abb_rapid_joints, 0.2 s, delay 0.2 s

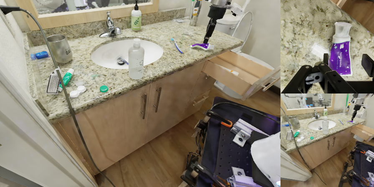R joints -31 27 -28 -111 19 133 -77, 330 -517 55, 0 3 -100, -9 100 3, 62. Camera 303 325 366, 32 -63 -71, -88 -48 3
MoveAbsJ [-31.4,27.0,-28.3,-111.2,18.6,132.5,-77.4], vmax, fine, tool0;
g_MoveTo 61.8;

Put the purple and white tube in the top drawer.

MoveAbsJ [-32.2,30.3,-26.9,-112.3,20.2,137.9,-78.8], vmax, fine, tool0;
g_MoveTo 61.6;
